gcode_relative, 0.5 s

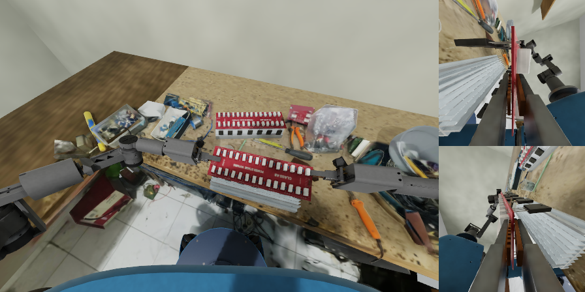R 369 -267 148, 24 95 -21, 19 -25 -95, 4. L 420 16 136, -16 -98 -10, -29 -5 96, 6. Base. Head 0 56. Camera 187 -2 554, 56 2 -83, 2 -100 -1

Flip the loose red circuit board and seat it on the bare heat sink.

T1 G91 G1 X-12.6 Y1.1 Z-15.8 A1.6 B5.3 C-0.4 S0.0
T2 G91 G1 X-9.2 Y0.3 Z-12.7 A1.5 B4.8 C-0.2 S0.0
